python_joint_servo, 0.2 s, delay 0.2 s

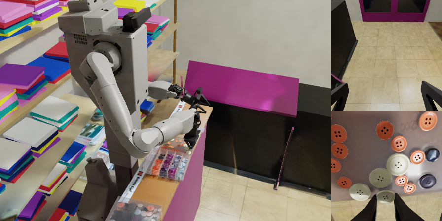R joints -52 -32 88 100 39 13 77, 433 1 25, 0 1 -100, 9 100 1, 21. L joints -30 3 2 -126 4 27 0, 451 240 143, 93 -1 -36, 0 -100 1, 89. Camera 808 -1447 1294, -28 77 -56, 94 34 0
right.servo_j([-0.905, -0.563, 1.544, 1.753, 0.676, 0.218, 1.350])
right.gripper.move(0.021)
left.servo_j([-0.525, 0.058, 0.031, -2.202, 0.078, 0.472, -0.007])
left.gripper.move(0.089)

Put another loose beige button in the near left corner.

right.servo_j([-0.866, -0.588, 1.537, 1.881, 0.684, -0.013, 1.416])
right.gripper.move(0.010)
